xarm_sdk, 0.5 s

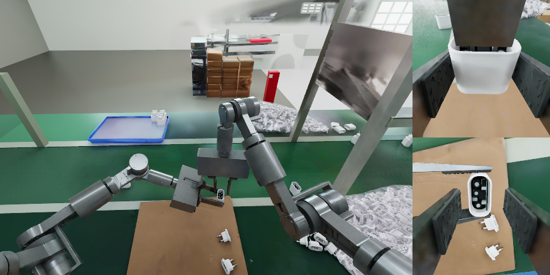R 528 -55 140, 1 -1 -100, -10 -100 1, 39. L 527 -51 94, -9 -94 -34, -100 10 0, 48. Base. Camera 57 1 710, 81 0 -58, 0 -100 0
right.set_servo_cartesian([527.8, -55.3, 140.3, 179.6, -0.4, -5.7])
right.set_gripper_position(352)
left.set_servo_cartesian([526.9, -51.2, 94.4, 179.8, -70.1, -95.3])
left.set_gripper_position(434)
base.move(0.0, 0.0, 0.0)

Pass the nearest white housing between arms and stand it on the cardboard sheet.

right.set_servo_cartesian([527.5, -55.0, 140.5, 179.6, -0.4, -5.7])
right.set_gripper_position(349)
left.set_servo_cartesian([503.7, 15.0, 64.3, 181.0, -70.3, -96.7])
left.set_gripper_position(374)
base.move(0.1, 0.0, -0.6)
